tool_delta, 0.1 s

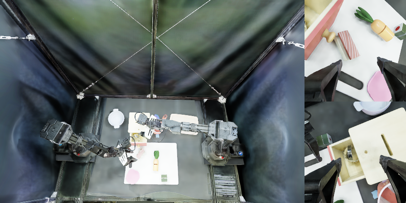R -47 1057 314, -64 76 11, 31 12 94, 61. L -95 1157 158, 74 67 3, 42 -44 -79, 61. Camera 1236, 2 90 44, 100 -2 0

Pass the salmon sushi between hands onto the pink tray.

R506494483502497511500 L503515495493496521500
